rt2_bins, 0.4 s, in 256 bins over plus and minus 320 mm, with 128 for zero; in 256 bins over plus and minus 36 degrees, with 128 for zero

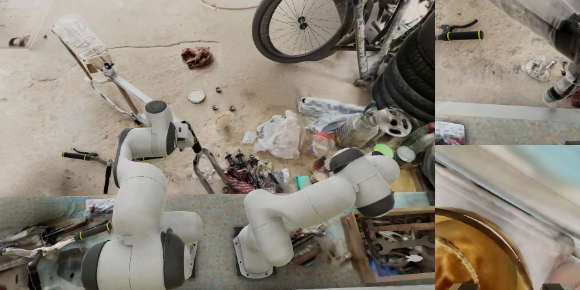R 285 -706 139, 0 0 -100, -50 86 0, 40. L 324 181 453, -2 -2 -100, 4 -100 2, 78. Camera -175 16 1390, 48 -3 -88, -3 -100 2

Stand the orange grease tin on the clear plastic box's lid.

0 128 128 160 128 128 128 0 128 128 128 128 128 128 0
